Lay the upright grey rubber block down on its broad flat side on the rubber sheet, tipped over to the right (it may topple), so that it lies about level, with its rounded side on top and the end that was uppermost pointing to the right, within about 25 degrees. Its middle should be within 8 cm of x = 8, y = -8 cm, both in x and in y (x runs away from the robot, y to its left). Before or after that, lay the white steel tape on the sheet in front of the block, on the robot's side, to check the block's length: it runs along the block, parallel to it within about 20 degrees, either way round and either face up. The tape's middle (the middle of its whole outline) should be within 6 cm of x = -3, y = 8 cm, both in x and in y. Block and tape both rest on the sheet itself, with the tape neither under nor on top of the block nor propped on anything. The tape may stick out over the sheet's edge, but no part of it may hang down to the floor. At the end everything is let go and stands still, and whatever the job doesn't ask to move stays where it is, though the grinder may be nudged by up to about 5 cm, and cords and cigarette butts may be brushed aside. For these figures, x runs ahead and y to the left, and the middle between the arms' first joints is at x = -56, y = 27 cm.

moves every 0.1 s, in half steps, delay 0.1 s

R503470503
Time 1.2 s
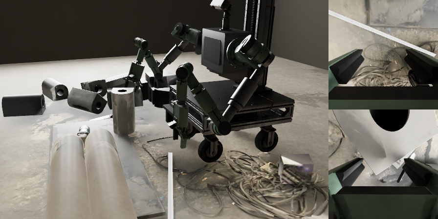C520 R441662795470595490416478550077e489641844 L520662583498600500465499594077e568638582

R509440510
R510420512
R510412512e421440490
R504450506e451458505
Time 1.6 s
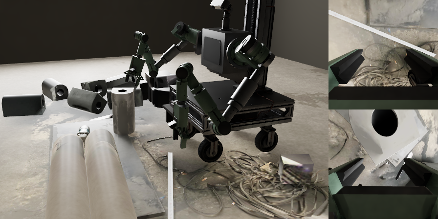C520 R443648796471595490416479551076e480636840 L520662583498600500465499594077e568638583

R500488504
hold
hold
hold
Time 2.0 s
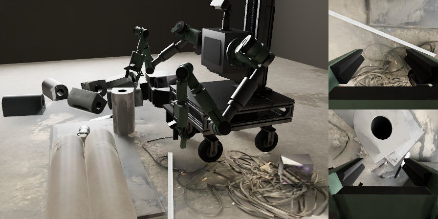C520 R443644797470595490417479551076e474631840 L520661583498600500465499594077e568638582

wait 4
Re500500500
R498500499498504499500e500500500
R498500499499510497500e498498499
R498500499497512497500e496496500
R494500498495516496500e496496500
R494500498495522496500e494494500
R494500498493524495500e492494497
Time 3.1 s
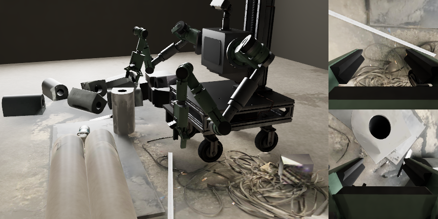C520 R443644797471595491422482560076e474631841 L520661583498600500465500594077e568638582

R494500498494526493500e492494497
R492498497492532493500e488490498
R492498497492534493500e490490498
R492500499493536491500e488490498
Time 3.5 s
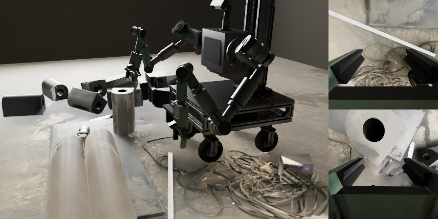C520 R441644796474596492436489576076e472629840 L520661583498600500465500594077e568638582

R490498498493538491500e488488498
R490498498494540493500e488488498
R492498499494542493500e488488498
R492498499493544491500e487488500
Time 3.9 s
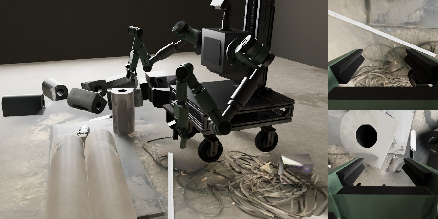C520 R440644796478597494462497592076e469627840 L520661583498600500465500594077e568638582

R490498498493546491500e487488500
R489498500494548493500e488488498
R489498500494548493500e488488498
R489498500495550492500e487486500
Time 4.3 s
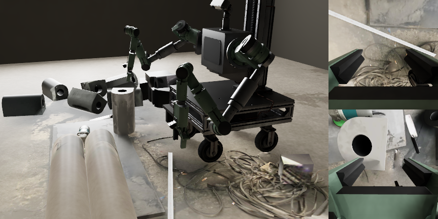C520 R438644796482598496498504600076e467624839 L520661583498600500465500594077e568638582

R489498500496552492500e485484499
R489496500496550494500e485484499
R489496502496550494500e487486500
R489498502498550493500e488486498
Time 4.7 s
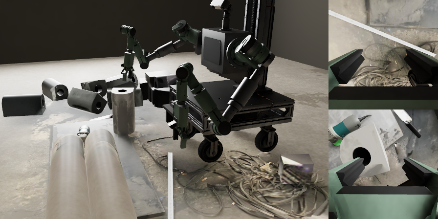C520 R436643796487599499537506593076e464621839 L520661583498600500465500594077e568638582

R490498503498550495500e488486498
R490496503498550495500e489486500
R490496503500548496500e489486500
R490496503500546496500e490486498
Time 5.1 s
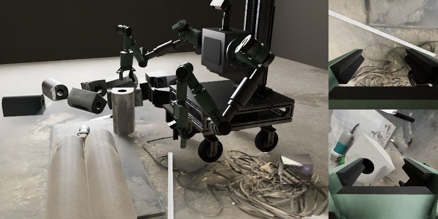C520 R434643797491600502569505572076e461618839 L520661583498600500465500594077e568638582

R490496503500544496500e492488499
R492496504499542497500e491488501
R492496504501540498500e493490502
R492498504501538498500e492488499
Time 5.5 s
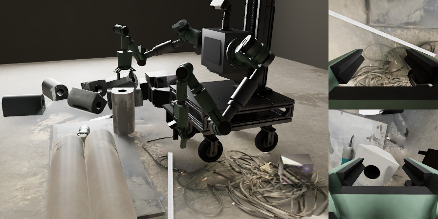C520 R432642798495600504589503545076e459615839 L520661583498600500465500594077e568638582

R492498504501536498500e494490500
R494498504501532498500e494490500
R495496502501530498500e494490500
R495496502501526498500e494492498
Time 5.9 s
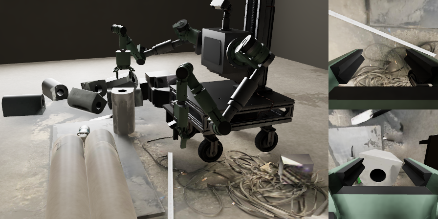C520 R431642798498600505598501520076e458613839 L520661583498600500465500594077e568638582

R495498502503520499500e496494499
R496500500502516501500e496494500
R497498501500512500500e497496501
R499498502500506500500e500498500
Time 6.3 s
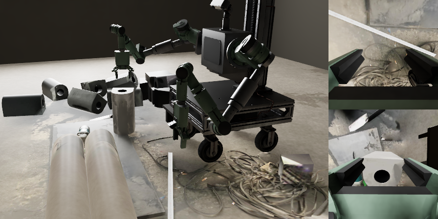C520 R430641799499600507600500506076e457612839 L520661583498600500465500594077e568638582

Re500500500
hold
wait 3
R499512504
R498522510501502498500
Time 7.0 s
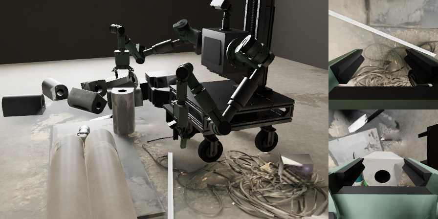C520 R430642799499600507600500504076e457612839 L520661583498600500465500594077e568638582

R500524513
R500526513e509500533
R500528511502502501500e508496535
R498526510
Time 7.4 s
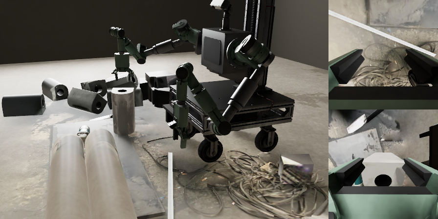C520 R429647801500600507600500503076e459613843 L520661583498600500465500594077e568638582

R499526508
R500528506
R500528506
R499528508500502500500e509500522
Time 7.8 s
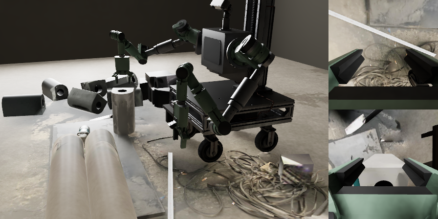C520 R429652802500600507600500502076e461614847 L520661583498600500465500594077e568638582

R499528508e509498522
R500514504
R502516501
R500524500
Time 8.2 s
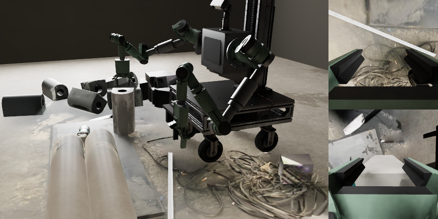C520 R429657804500600508600500501076e463615851 L520661583498600500465500594077e568638582

R500528500
R501528498
R501528498
R500522500
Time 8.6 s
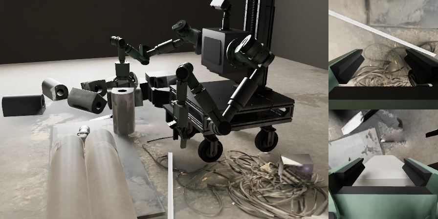C520 R429662804499600508600501501076e465617852 L520661583498600500465500594077e568638582

R501514492
R503510482
R500502483
R500498487
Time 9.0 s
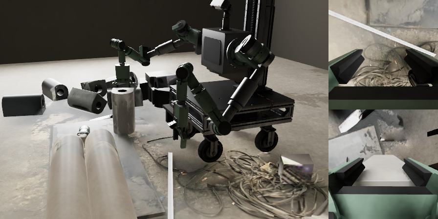C520 R429665802500600508600500501076e466619851 L520661583498600500465500594077e568638582

R500496489
R500496489
R500496487
R499494485
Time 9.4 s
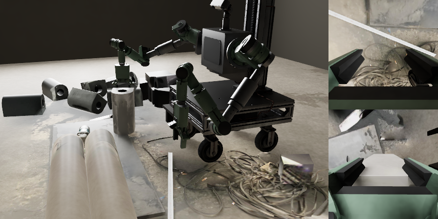C520 R429665800500600509600500502076e465619848 L520661583498600500465500594077e568638582

R499492480
R500492477
R499490474
R497490473
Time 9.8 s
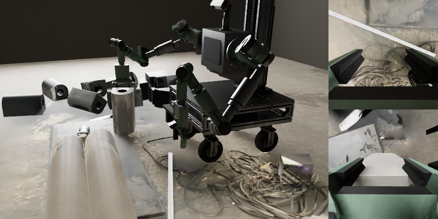C520 R429663797500600510600499501076e463618845 L520661583498600500465500594077e568638582

R486494480500490500500
R474498488500478500500
R474498490497480501500
R476498491497480501500
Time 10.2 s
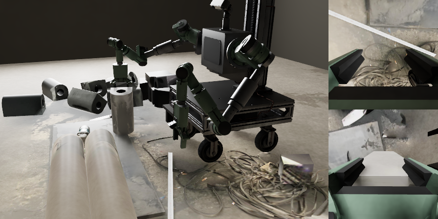C520 R426662794500600510600499509076e461616842 L520661583498600500465500594077e568638582

R474500490500476500500
R472500490500476500500
R484500492498486499500
R484500492498484499500
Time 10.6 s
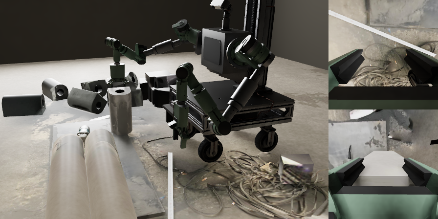C520 R421662793498600509597499524076e459614842 L520661583498600500465500594077e568638582

R477500487497478501500
R473500486497474501500
R485500490500486500500
R485500488500486500500
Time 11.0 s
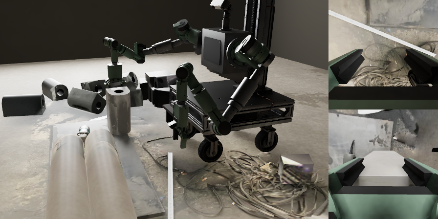C520 R416662792497600509592500538077e457612841 L520661583498600500465500594077e568638582

R480500484498478499500
R475500482498474499500
R485500488500484500500
R488500487500484500500
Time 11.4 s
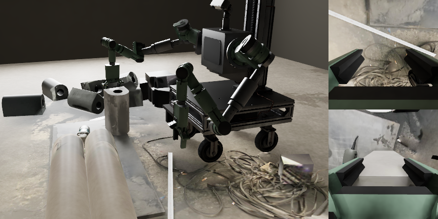C520 R412662790496600508586500551077e455610839 L520661583498600500465500594077e568638582

R482500480498478499500
R479498477498474499500e496502477
R488498485498486499500e501508481
R491502484498486499500
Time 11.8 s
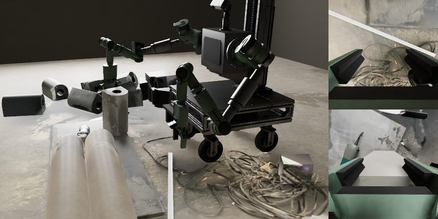C520 R408662787494600508578500563077e454609836 L520661583498600500465500594077e568638582

R486500480500478500500
R481500476500474500500
R491500484498484499500
R491500484498484499500
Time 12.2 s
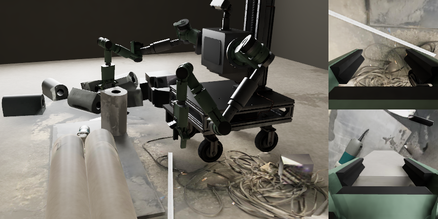C520 R404662783493600506568500574077e453608833 L520661583498600500465500594077e568638582

R487500478500478500500e499504474
R486500474500474500500e498506470
R494500483498486499500
R494500483498486499500
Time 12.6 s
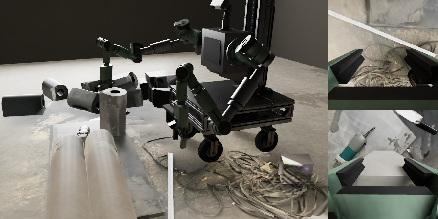C520 R401662779492600505556500583077e453608829 L520661583498600500465500594077e568638582

R492500476501478498500
R490500471501476498500
R496500482498484499500e502506477
R496500482498486499500e504510478
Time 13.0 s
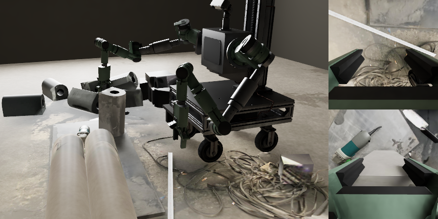C520 R399661775491600504544500590077e451606826 L520661583498600500465500594077e568638582

R496502475501478498500
R494500470498474499500
R498500482498486499500
R501500481501486498500
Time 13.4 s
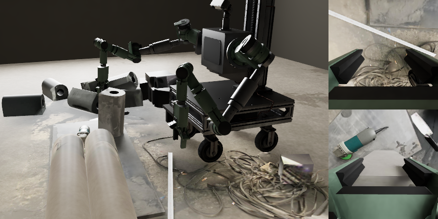C520 R397661771490600502531501595077e451607822 L520661583498600500465500594077e568638582

R499502474501478498500e502504471
R497500469498476499500e503506469
R501500481498488499500
R503500482501486498500
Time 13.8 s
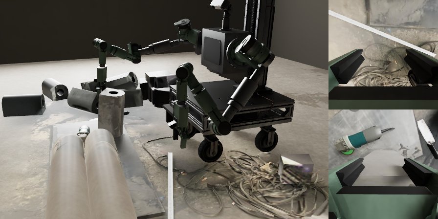C520 R396661766490599501517501599077e451607818 L520661583498600500465500594077e568638582

R503502474501478498500
R503500469500474500500
R504500482500486500500
R506502483499486497500e506510477
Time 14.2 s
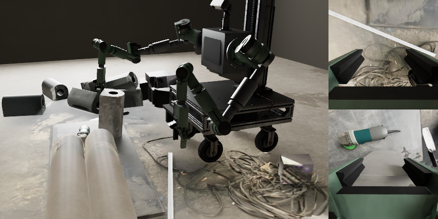C520 R395661761489599500502500600077e451606814 L520661583498600500465500594077e568638582

R505502474499478497500e507508469
R507502469501476498500
R507500481501486498500
R508502484501486498500
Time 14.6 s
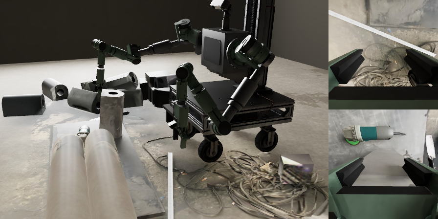C520 R395661756490599498488500599077e452606810 L520661583498600500465500594077e568638582

R511502476501480498500
R510500472499476497500
R509500482499486497500e508510479
R508502484500486500500e511512476
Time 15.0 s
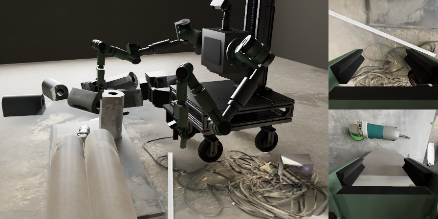C520 R396661752490599497474500596077e452606807 L520661583498600500465500594077e568638582

R509504476500480500500
R508504479501484498500
R497506490
R488510493
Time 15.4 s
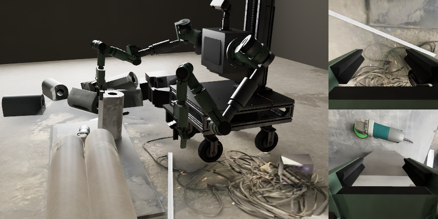C520 R396661748490599496463500593077e453606803 L520661583498600500465500594077e568638582

R488508493
R491504495e506500479
R493504495e506502477
R493506495
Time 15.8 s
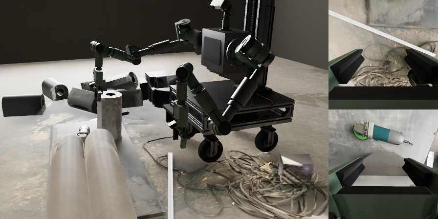C520 R393663747491599496462500593077e453605800 L520661583498600500465500594077e568638582

R491502495
R489500494
R482486491497502501500
R474470488497502503500
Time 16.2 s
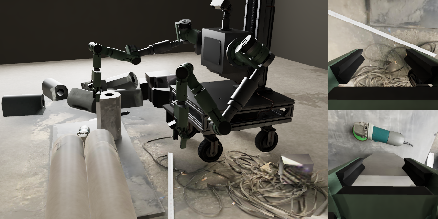C520 R391664746491600497462500593077e453603798 L520661583498600500465500594077e568638582

R482438491494502511500e499494497
R488412493489500517500e501508513
R492420497489500517500
R492428499490500515500
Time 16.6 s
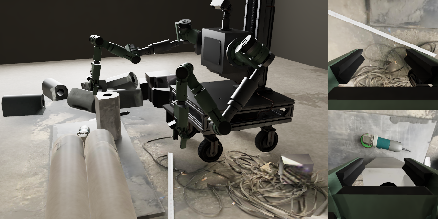C520 R388649743483598490462502593077e452602797 L520661583498600500465500594077e568638582

R494460500495500509500
R499492502
R502500501
hold
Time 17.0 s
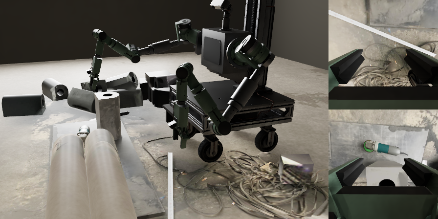C520 R387642743477597487463504593077e452602800 L520661583498600500465500594077e568638582

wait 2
R504500500501502498500e499498497
R516500497500508496500e503502492
R529502498498518493500e506508489
R544502497499526491500e510510485
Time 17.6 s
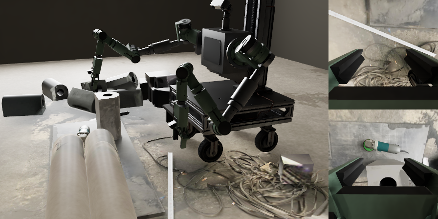C520 R389642743479597488468505595077e452602799 L520661583498600500465500594077e568638582

R556502497500532487500e511512481
R563500498499536485500e513514477
R568498502499540485500e515518476
R571500503501544485500e517520477
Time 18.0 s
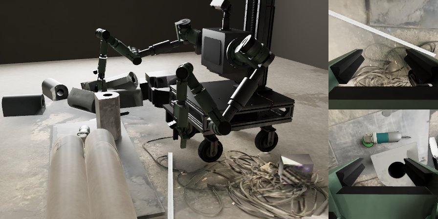C520 R401642743486599492495507600077e454605795 L520661583498600500465500594077e568638582

R571500503503544486500e517518477
R570496507502542488500e519518477
R566496507502540488500e518518479
R557498506504538489500e515514482
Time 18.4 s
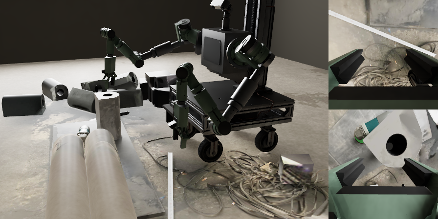C520 R417641744494600497529504595077e458608790 L520661583498600500465500594077e568638582

R549496505503532491500e514512484
R536498507502522494500e510510489
R520500503501512496500e506508496
R508500501e503502499
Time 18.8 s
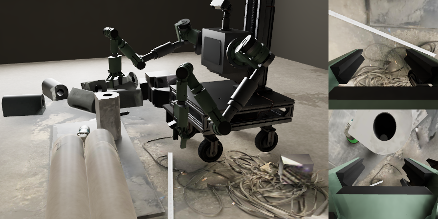C520 R426641746500600500549500587077e461611787 L520661583498600500465500594077e568638582

hold
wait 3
R503512499
R506522496
R507526494
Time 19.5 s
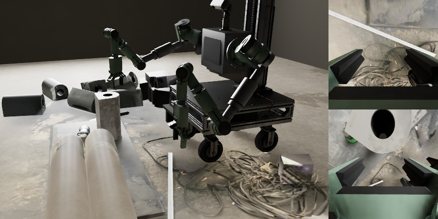C520 R427642745501600500550500587077e461612787 L520661583498600500465500594077e568638582

R506528496
R503518497
R501516498
R501524498
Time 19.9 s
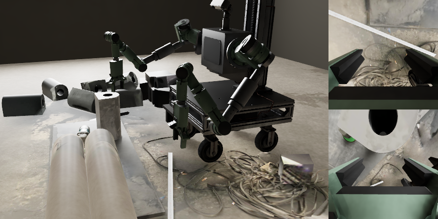C520 R428647745501600500550500587077e463615787 L520661583498600500465500594077e568638582

R503528499
R503528497
R503530497
R503528499
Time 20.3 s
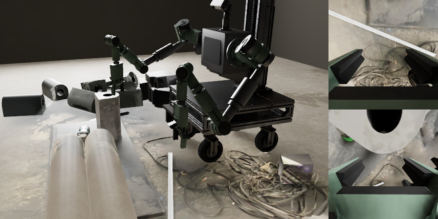C520 R428653744501600500550500587077e465618788 L520661583498600500465500594077e568638582

R503528499
R503518499
R500518500
R497526501
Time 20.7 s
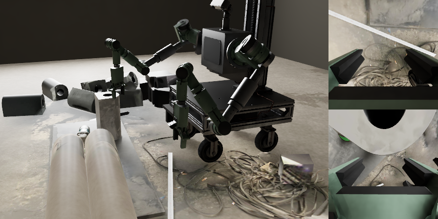C520 R428657744501600500550500587077e467621789 L520661583498600500465500594077e568638582

R499530502
R499528502
R500528500
R500518500
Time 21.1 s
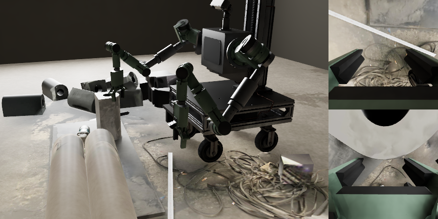C520 R428663744500600500550500586077e469623790 L520661583498600500465500594077e568638582

R492508505
R484504509e502502501
R485500507e503500499
R490498505
